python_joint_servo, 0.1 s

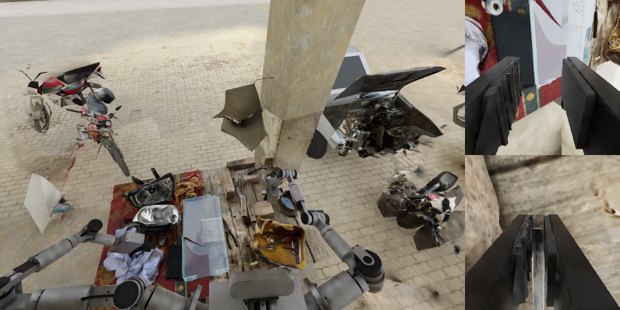R joints 164 -87 -51 -24 -7 90 -79, 577 -197 23, 1 21 -98, 99 -13 -1, 9. L joints 164 23 -131 -112 -139 49 11, 255 468 187, 7 -64 -77, 6 -76 64, 30. Camera -122 73 1206, 70 -4 -72, -7 -100 -1
right.servo_j([2.859, -1.527, -0.898, -0.412, -0.127, 1.573, -1.378])
right.gripper.move(0.009)
left.servo_j([2.866, 0.396, -2.279, -1.950, -2.426, 0.863, 0.193])
left.gripper.move(0.030)

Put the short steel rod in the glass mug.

right.servo_j([2.888, -1.545, -0.920, -0.483, -0.122, 1.653, -1.349])
right.gripper.move(0.005)
left.gripper.move(0.029)
